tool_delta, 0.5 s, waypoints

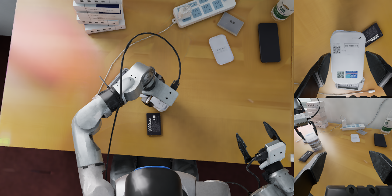R 303 934 40, -37 29 88, 93 7 37, 82. L 31 1023 157, 28 94 -19, -54 -1 -84, 63. Camera 1115, 0 99 14, 100 0 0

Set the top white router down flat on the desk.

R511458539558488474500 L513509460507509489488
